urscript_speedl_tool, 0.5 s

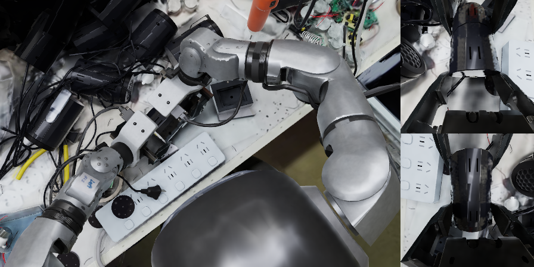R -45 716 179, -26 92 -29, -75 -1 66, 68. L -95 737 123, 48 71 52, 75 -1 -67, 70. Camera 761, 0 99 16, 100 0 0

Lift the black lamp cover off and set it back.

speedl(in_tool([0.013, 0.000, -0.033, 0.01, 0.00, -0.01]), a=5) # right
rq_move(168) # right
speedl(in_tool([0.001, 0.000, 0.000, -0.01, 0.00, 0.00]), a=5) # left
rq_move(38) # left
